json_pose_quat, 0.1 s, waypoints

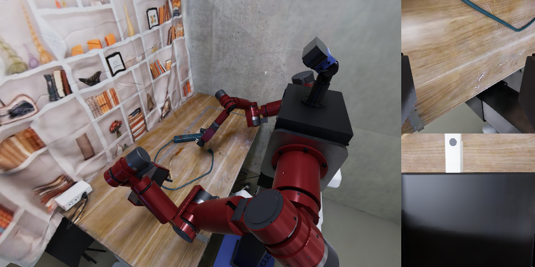R 445 -99 138, 47 22 -85, 11 -97 -20, 53. L 429 290 196, -10 -57 -82, -13 -81 57, 57. Camera 94 628 831, 35 -71 -62, -90 -44 0
{"right": {"position": [0.445, -0.099, 0.138], "rotation": [0.110, -0.962, -0.026, -0.249], "gripper": 0.053}, "left": {"position": [0.429, 0.290, 0.196], "rotation": [0.300, 0.950, -0.080, -0.029], "gripper": 0.057}}

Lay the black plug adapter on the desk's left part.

{"right": {"position": [0.444, -0.092, 0.139], "rotation": [0.105, -0.964, -0.021, -0.244], "gripper": 0.011}, "left": {"position": [0.430, 0.286, 0.197], "rotation": [0.304, 0.948, -0.087, -0.030], "gripper": 0.056}}
